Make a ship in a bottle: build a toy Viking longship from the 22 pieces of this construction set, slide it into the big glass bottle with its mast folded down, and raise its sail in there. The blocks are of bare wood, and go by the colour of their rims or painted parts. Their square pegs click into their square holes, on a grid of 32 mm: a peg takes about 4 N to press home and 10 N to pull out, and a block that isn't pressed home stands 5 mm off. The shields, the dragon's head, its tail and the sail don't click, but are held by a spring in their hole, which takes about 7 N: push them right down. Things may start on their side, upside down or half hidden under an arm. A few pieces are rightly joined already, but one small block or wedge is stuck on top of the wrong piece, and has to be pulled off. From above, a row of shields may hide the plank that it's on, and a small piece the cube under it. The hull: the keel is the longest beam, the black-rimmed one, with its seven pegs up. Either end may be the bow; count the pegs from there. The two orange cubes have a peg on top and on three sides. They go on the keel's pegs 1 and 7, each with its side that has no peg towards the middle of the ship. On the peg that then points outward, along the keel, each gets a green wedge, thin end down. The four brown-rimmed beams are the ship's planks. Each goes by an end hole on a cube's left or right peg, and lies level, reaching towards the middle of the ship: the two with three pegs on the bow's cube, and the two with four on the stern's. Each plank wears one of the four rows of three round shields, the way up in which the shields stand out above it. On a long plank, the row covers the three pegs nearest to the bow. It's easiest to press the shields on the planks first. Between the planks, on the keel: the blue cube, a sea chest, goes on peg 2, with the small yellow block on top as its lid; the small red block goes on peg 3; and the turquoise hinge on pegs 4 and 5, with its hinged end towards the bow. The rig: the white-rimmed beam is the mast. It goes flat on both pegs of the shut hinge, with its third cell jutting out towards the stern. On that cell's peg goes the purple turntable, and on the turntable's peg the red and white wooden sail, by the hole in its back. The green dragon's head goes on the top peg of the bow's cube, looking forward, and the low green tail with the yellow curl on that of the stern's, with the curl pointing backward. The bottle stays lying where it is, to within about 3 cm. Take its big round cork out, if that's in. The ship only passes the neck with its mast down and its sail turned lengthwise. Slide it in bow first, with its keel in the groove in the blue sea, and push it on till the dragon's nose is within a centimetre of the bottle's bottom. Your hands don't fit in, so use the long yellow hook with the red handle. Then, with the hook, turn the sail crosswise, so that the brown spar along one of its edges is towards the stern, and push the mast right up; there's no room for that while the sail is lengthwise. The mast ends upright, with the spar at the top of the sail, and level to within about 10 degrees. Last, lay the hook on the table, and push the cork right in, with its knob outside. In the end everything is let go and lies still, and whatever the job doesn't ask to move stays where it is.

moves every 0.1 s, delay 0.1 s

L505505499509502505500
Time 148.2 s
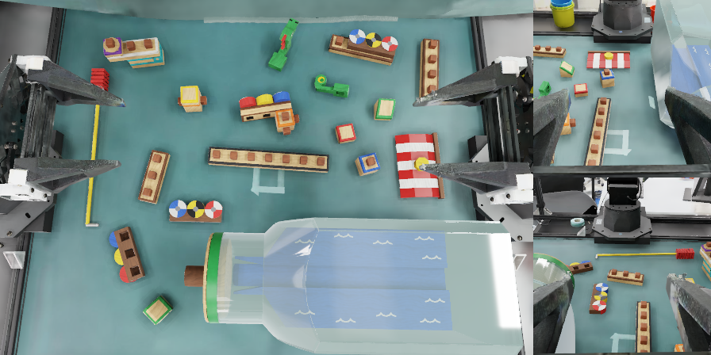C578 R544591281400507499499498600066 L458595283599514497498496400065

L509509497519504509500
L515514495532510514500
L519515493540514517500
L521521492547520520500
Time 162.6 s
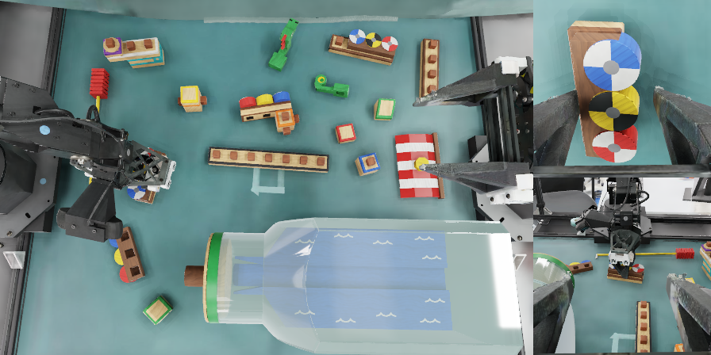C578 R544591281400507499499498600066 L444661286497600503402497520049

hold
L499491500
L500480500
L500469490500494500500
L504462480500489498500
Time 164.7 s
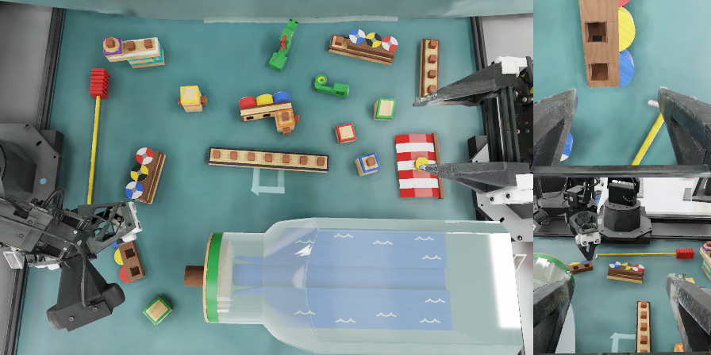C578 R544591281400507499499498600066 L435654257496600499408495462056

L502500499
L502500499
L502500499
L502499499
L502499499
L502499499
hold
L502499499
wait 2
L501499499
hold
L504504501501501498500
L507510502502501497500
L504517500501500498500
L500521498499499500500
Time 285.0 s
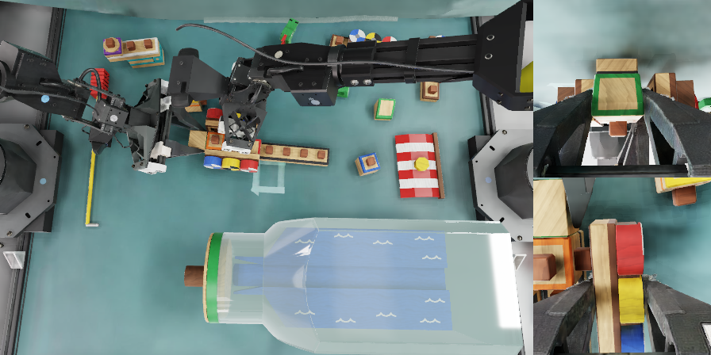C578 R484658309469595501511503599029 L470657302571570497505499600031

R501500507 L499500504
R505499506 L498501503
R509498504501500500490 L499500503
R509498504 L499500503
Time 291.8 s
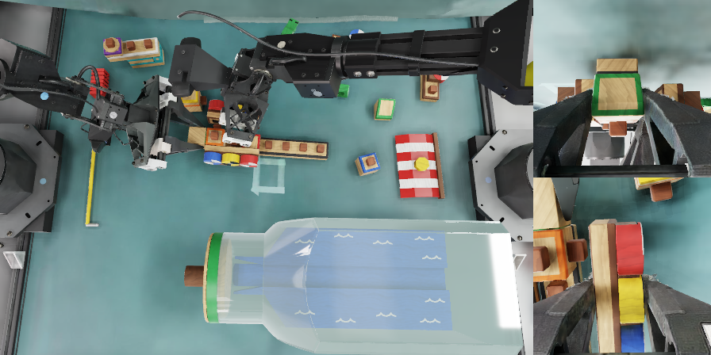C578 R485657312470595502514502599029 L470657303571570499502499600031

R500503499
hold
hold
hold
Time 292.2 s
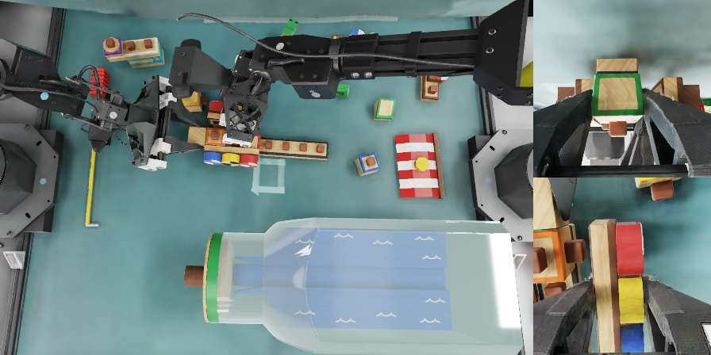C578 R485658312471596502514502599029 L470657303571570499502499600031

hold
R500500497
R500499496
R499500494
R500499494
R500499494
R500500494
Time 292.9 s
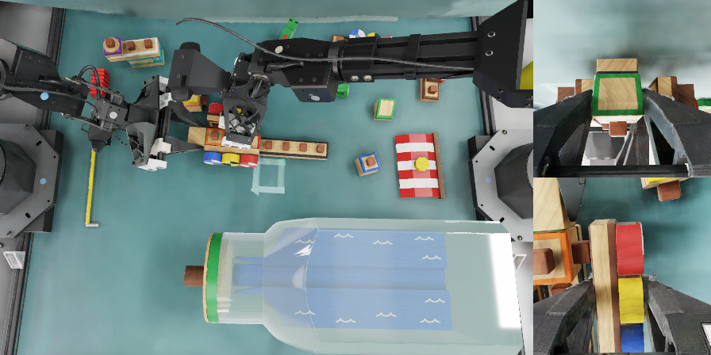C578 R484658311471596502514502599029 L470657303571570499502499600031

R500500494
R501500492
R501500492
R501500492
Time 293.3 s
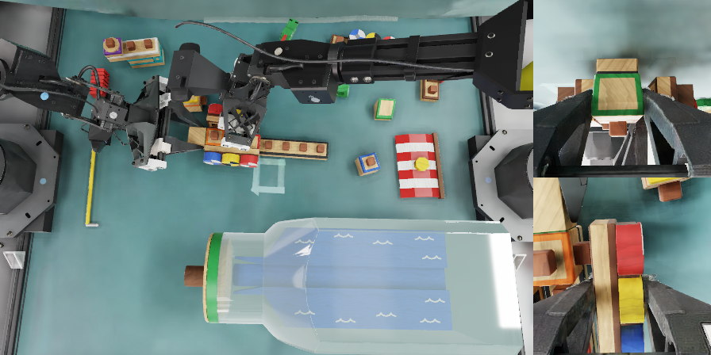C578 R484658311471596503515502599029 L470657303571570499502499600031

R501500491
R501500491
R501500490
R501500490
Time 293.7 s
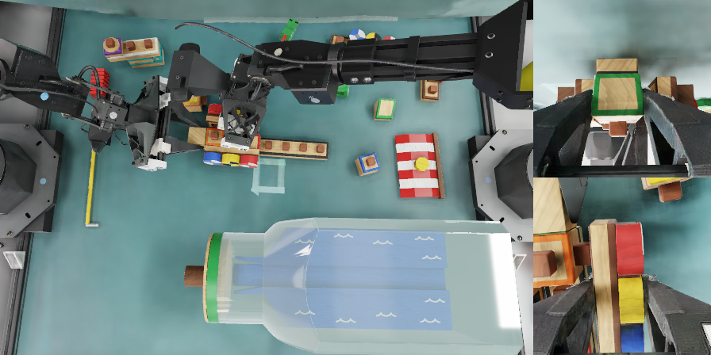C578 R484658311471596503515502599029 L470657303571570499503499600031

R501500490
R499500489
R500500489
R499498490
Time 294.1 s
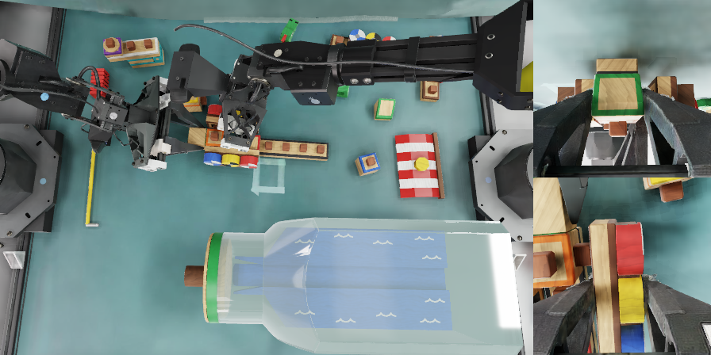C578 R484658311471596503515502599029 L470657303571570498503499600031

R499498490
R499499490
R499499490
R499499489
R500500489
R499499490
R499499492
R499499492
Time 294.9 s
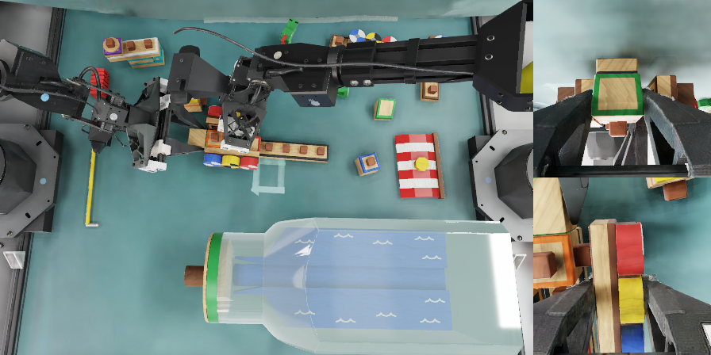C578 R484658310471596503515502599029 L470657302571570498503499600031

R499499493
R500499494
R500498493 L500499502
R500498493
R499498494
R499497494
R498497494
R498497495
R498497496
R497497495
R497497496
R497498496
R498498496
R497498497
R498498497
R499498497
R498498497
R499498498
R499497498
R499496498
R499496499
R499495499
R499495500
R498495500
R498494501
R498494501
R496494502
R496494503
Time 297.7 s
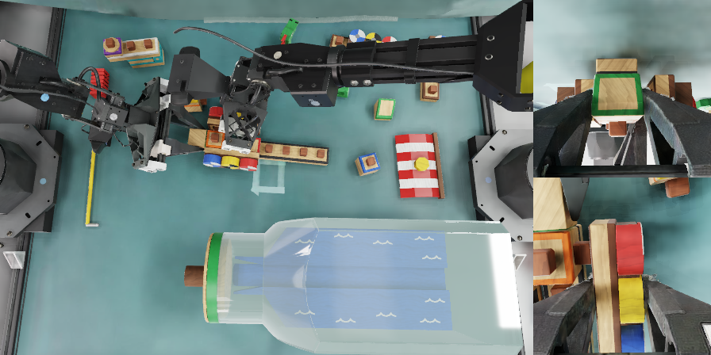C578 R485658310472596502514502599029 L470657302571570498504499600031

R495495502
R495496503
R495497503
R496499504
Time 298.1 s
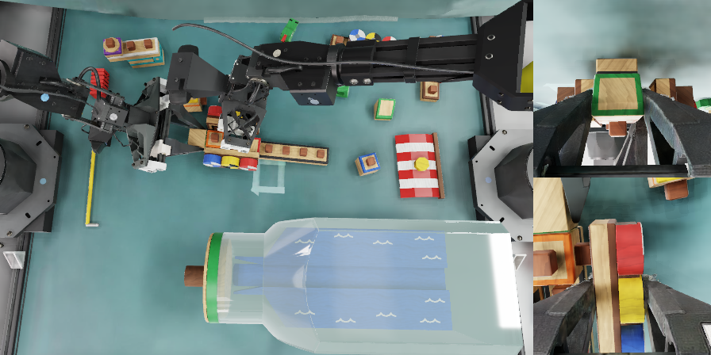C578 R484657310472596502514502599029 L470657302571570498503499600030

R497500504
R497501503
R497502503
R497502504
R497503504
R498503504
R499503504
R499504504
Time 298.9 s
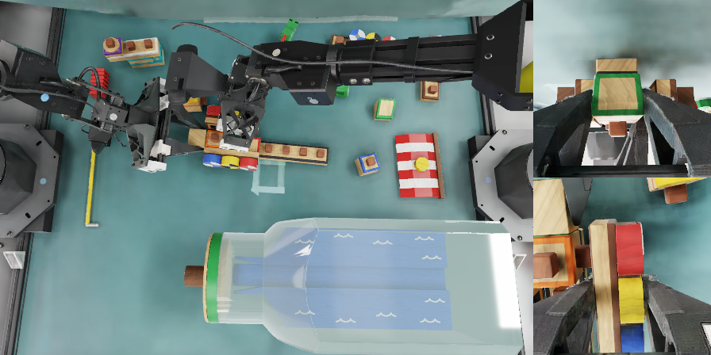C578 R484657310471596502514502599029 L470657302571570498503499600030

R500504505
R502504505
R502504504
R503504504
R504504504
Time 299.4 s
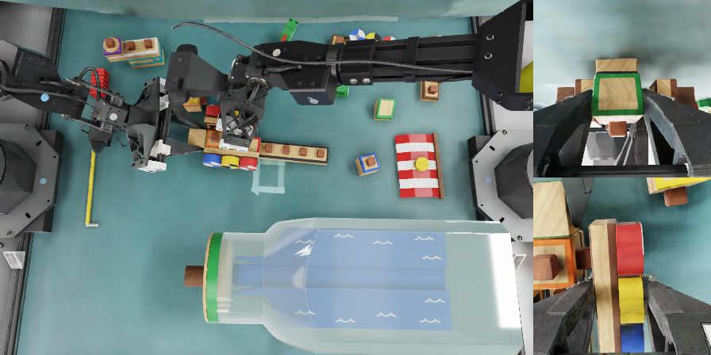C578 R484657310470595502514502599029 L470657302571570498503499600030

R504503504
R504502504
R504501504
R504499505
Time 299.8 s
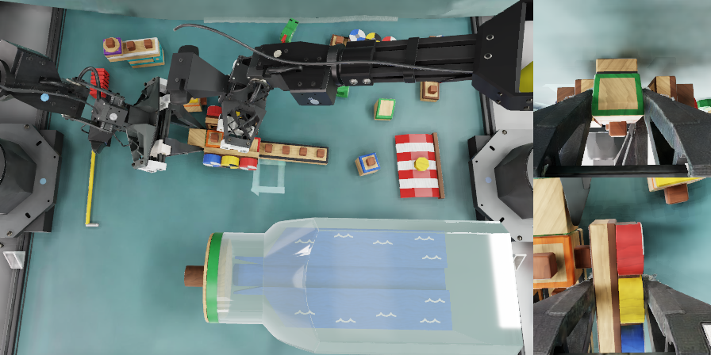C578 R484658310470596502514502599029 L470657302571570498503499600030

R503499505
R502498504
R501496505
R501496505
R501496505
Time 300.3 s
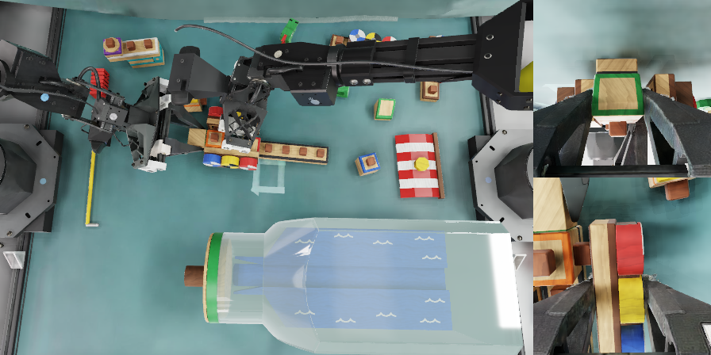C578 R485658310471596502514502599029 L470657303571570498503499600030

R500495505
R500495504
R499494505
R498494504
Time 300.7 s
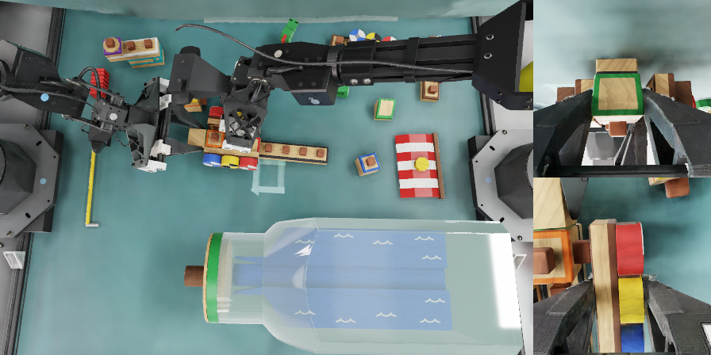C578 R485658310472596502514502599029 L470657303571570498503499600030

R497494505
R496494505
R495494505
R495496505
